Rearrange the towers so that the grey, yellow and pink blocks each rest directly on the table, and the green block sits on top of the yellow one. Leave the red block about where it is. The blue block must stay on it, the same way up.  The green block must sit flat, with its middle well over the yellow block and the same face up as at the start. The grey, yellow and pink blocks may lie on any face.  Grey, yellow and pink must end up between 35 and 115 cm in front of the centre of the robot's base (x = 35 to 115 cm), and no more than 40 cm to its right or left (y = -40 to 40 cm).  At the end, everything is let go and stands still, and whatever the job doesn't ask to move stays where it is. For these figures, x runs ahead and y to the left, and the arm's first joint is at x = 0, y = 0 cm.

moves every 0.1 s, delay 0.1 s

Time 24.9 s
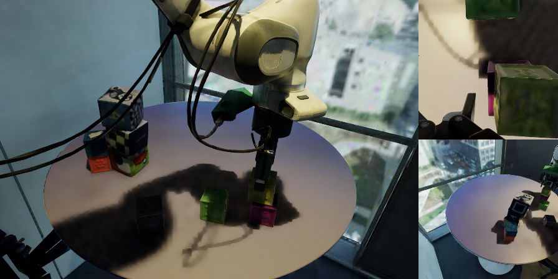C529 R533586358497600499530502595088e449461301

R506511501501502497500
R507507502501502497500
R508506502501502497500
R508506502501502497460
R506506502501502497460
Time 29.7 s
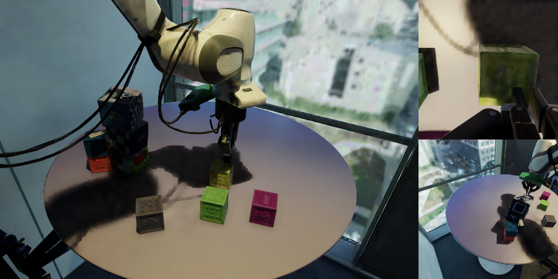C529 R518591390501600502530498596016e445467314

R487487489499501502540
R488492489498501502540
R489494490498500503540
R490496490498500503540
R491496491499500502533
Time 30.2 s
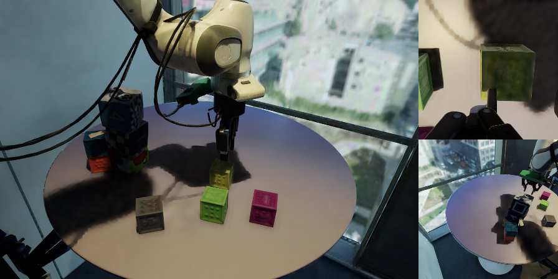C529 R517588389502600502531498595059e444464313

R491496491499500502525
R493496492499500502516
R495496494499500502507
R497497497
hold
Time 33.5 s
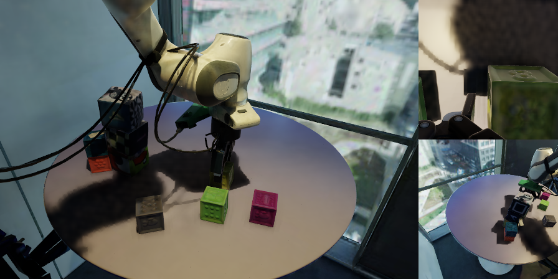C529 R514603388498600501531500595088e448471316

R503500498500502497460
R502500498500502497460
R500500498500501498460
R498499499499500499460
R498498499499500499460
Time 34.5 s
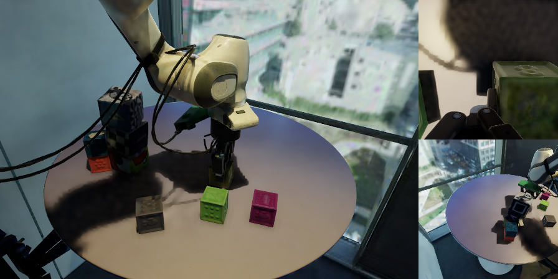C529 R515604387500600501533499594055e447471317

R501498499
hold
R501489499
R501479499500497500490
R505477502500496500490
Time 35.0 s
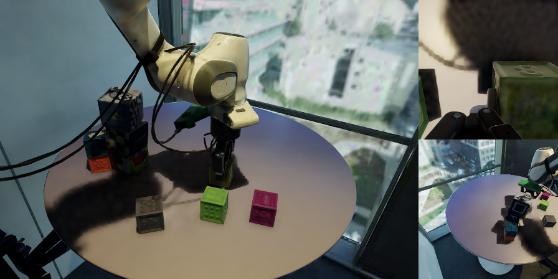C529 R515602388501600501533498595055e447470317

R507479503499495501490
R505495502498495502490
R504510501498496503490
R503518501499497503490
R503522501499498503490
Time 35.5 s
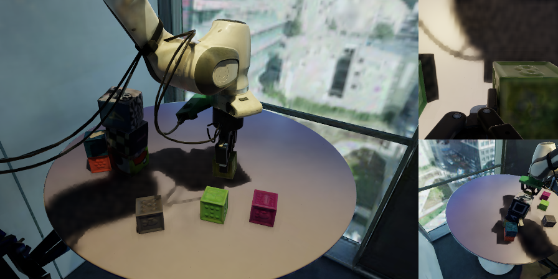C529 R517597388502600502529498596055e446468316

R504520502499498502490
R505517504
R506514505
R507512505
R507510506
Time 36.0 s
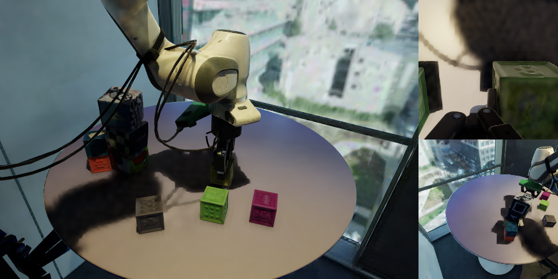C529 R516602387500600500529500596055e447470317

R507508506
R507507506
R507507506
R507507505
R505506504
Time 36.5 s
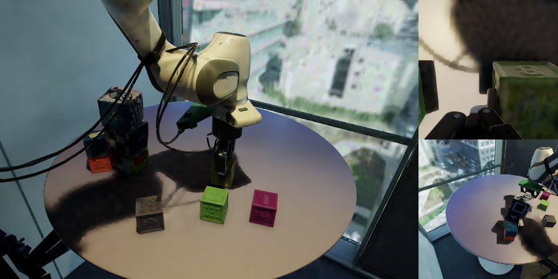C529 R516603388501600500528499596055e448471317

R503503502
R501501502
hold
hold
R498501500
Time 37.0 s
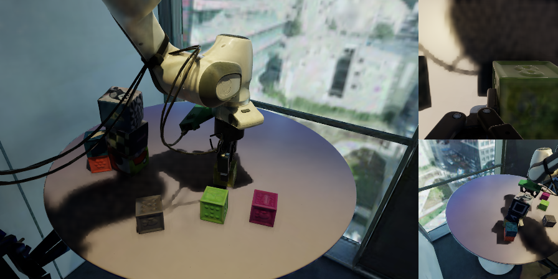C529 R518604389501600501527499596055e448473318

R498501500
R498501500500500501518
R498501500500500501518
R498501500500500501518
R498501500500500501512
hold
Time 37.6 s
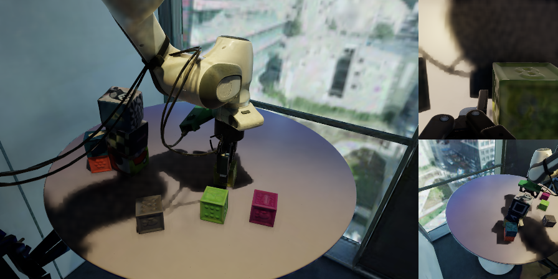C529 R518605389500600501527499596071e449473318

R499497499
R499496499
R499497499
R498497499
R498497499
R498497498
R498497498
R498484498500500500516
R498471498500500500516
R494457486500500500514
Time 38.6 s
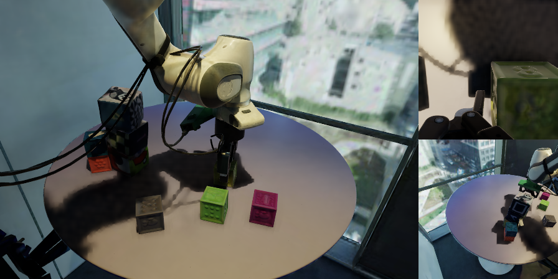C529 R518603389500600501527499596079e448472317

R489449474500500500505
R481458453
R475471437
R471485431
R471494432
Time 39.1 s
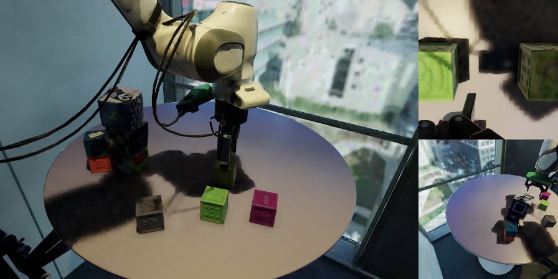C529 R516589377500600500527500596088e443461309

R475498444
R478499455
R485499473503501498500
R491498486503501498500
R496498495503501498500
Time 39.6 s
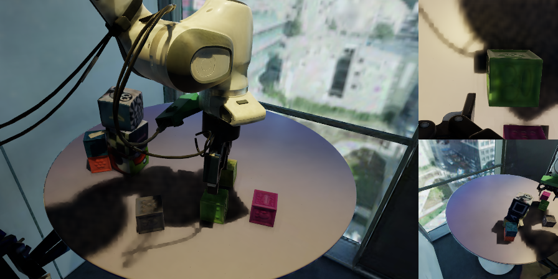C529 R509588359498600499527502596088e437452300

R499499499503501498500
R501499500502501498500
R501500501502501498500
hold
hold
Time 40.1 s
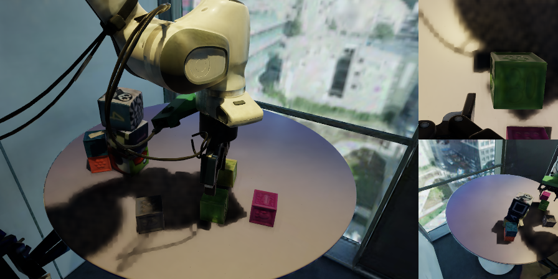C529 R509588358499600500527500596088e436451299

hold
hold
hold
hold
hold
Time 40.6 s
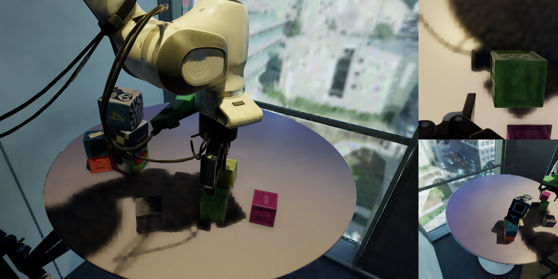C529 R509588358500600501528499596088e436451299

hold
R505509502
R509517504
R510527505
R510536506
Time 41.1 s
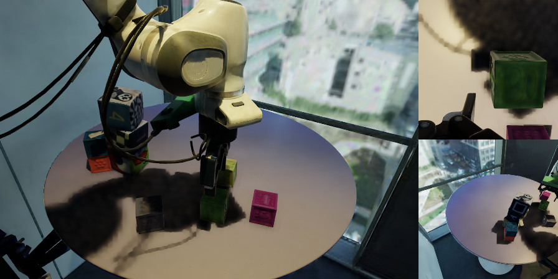C529 R509589358500600501528499596088e436452300

R508539505
R507539504
R505532503
R503526502
R504517503
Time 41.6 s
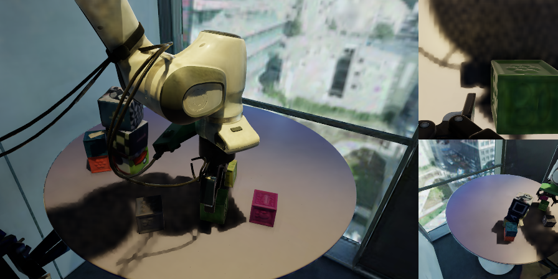C529 R509600358499600501528499596088e441456303

R504511503
R505507503
R505506503
R505506503500499499460
R505506503500499499460
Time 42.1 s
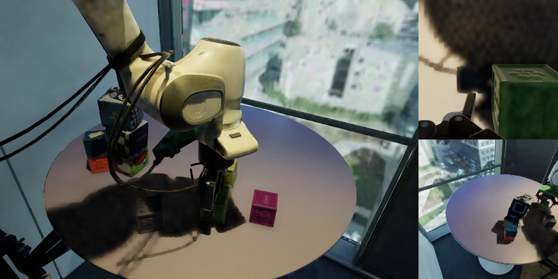C529 R509602358499600501528499596087e442457304

R505506503500499499460
R504505502499499500460
R503503501499499500460
R502501500499499500460
R501501500499499500460
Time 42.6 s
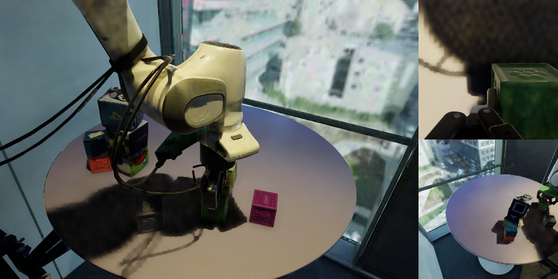C529 R510603358500600501527499596055e443458305

R500501500500500500460
R500501499500500500460
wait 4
R500488499
R500476500
R502457509
R503439517
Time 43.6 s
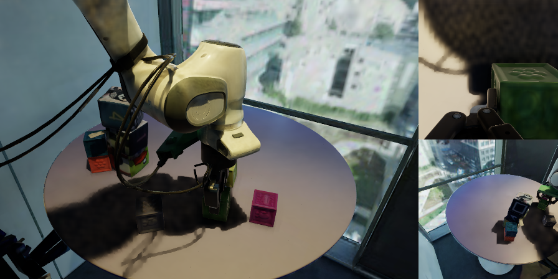C529 R511602359501600501526498596055e443458305

R506436538
R508441556499501502490
R508458565500502502490
R510474568500503502490
R510493557500503502490
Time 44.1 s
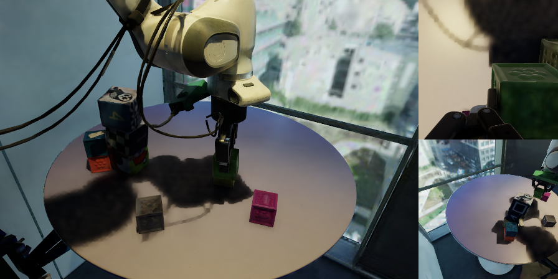C529 R516584375502600502525498597055e439457306

R510506546499502503490
R507515529499502503490
R504517517499502503490
R500513508
R497507504
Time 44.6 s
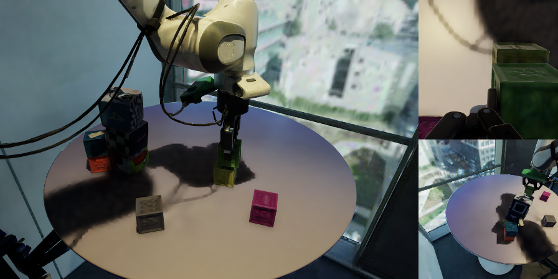C529 R519588388501600501526499597055e444465314

R496500503
R496495502
R496495502
R496495502
R496495502
R496495502
R496495502
R496496501
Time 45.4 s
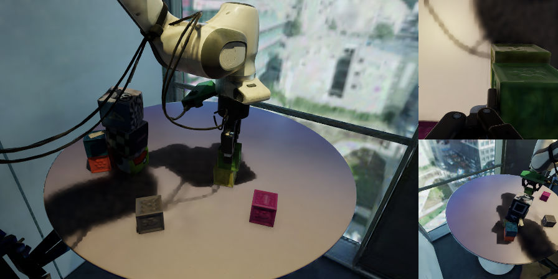C529 R519590389500600501527499596055e445466315

R496496501
R497497500
R497497500
R498498499
R498498499
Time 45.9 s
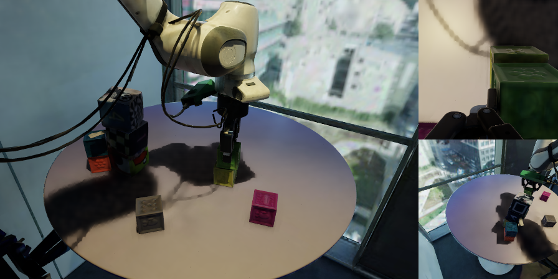C529 R519589389500600500527500596055e445466315

R498498500
R498498500
R498498499
R498499499
hold
R498501499
R499501499
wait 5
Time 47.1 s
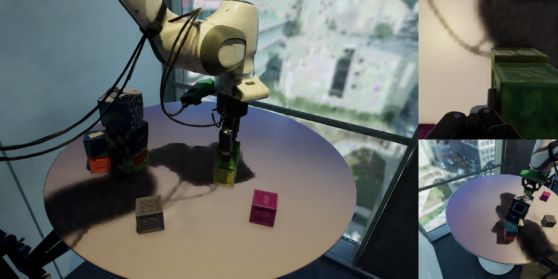C529 R518589389499600500528500596055e444466315

R501502500
R502504501
R502505502
R503506502
R503506502501500499518
R503506503501500499518
R504505503501500499518
R504505503501500499512
R504505503
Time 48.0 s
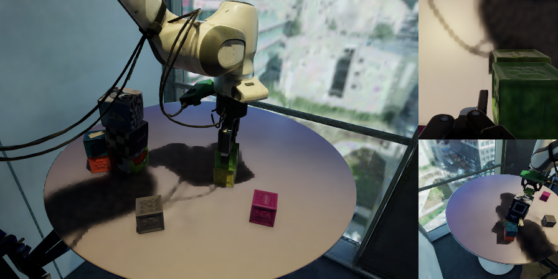C529 R517589389499600500528500596071e444466315

R504505503
R504505503
R504505503
R504504503
R503503502
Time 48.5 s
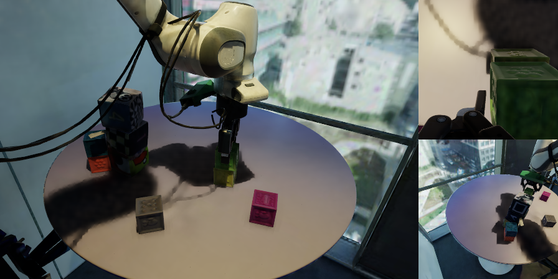C529 R518590389500600501528499596072e445466315

R503501501
R503500501
R502483501500500500516
R501467500500500500516
R499448498499500500514
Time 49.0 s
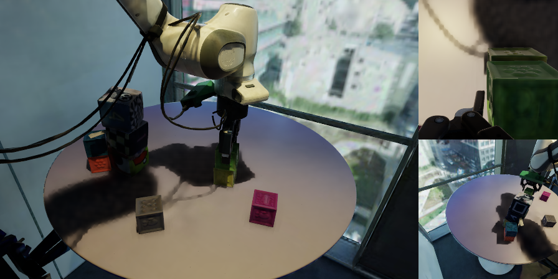C529 R519589390501600502528498596079e444466315

R495434494498500501505
R492434492
R490441491
R489462492498499502500
R489480492498499503500
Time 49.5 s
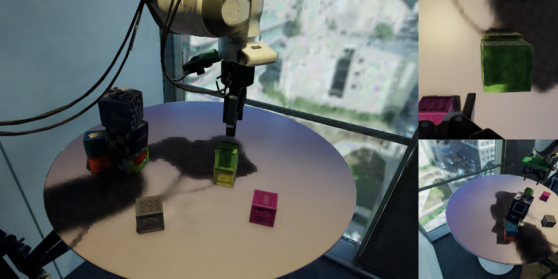C529 R521570391502600503529497596088e440460311

R489492493498499503500
R490498493498499503500
R491498493498499502500
R491498493498499502500
R492497494498499502500
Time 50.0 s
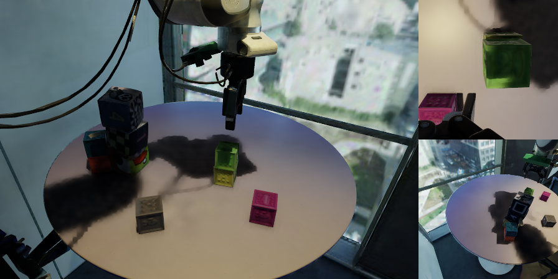C529 R520567390501600503528497596088e439458310

R493496495
R495496497
R497497499
R498499500
hold
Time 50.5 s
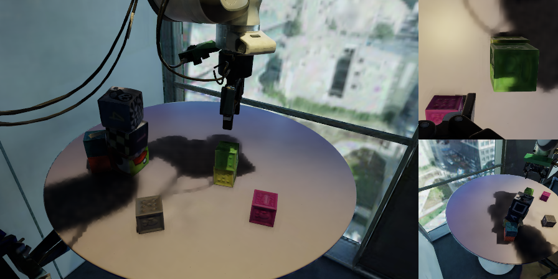C529 R518566389500600501528499596088e438457309

hold
hold
hold
hold
hold
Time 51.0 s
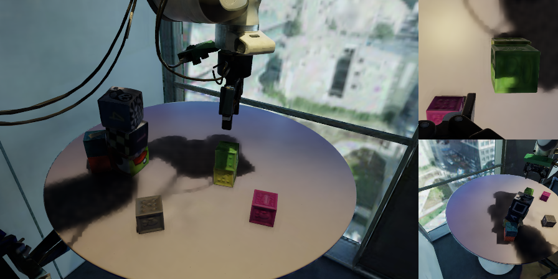C529 R518566389500600501528499596088e438457309

hold
hold
hold
hold
hold
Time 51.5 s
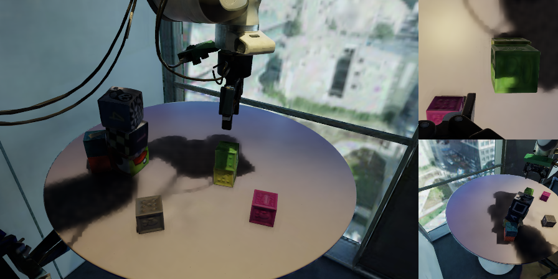C529 R518566389500600501528499596088e438457309

hold
hold
hold
hold
hold
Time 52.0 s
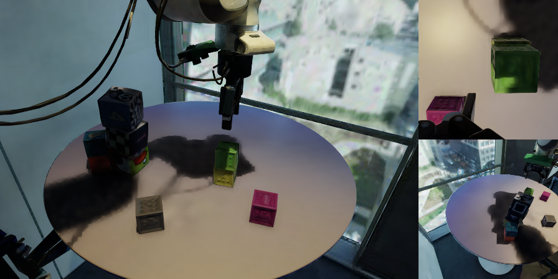C529 R518566389500600501528499596088e438457309

done
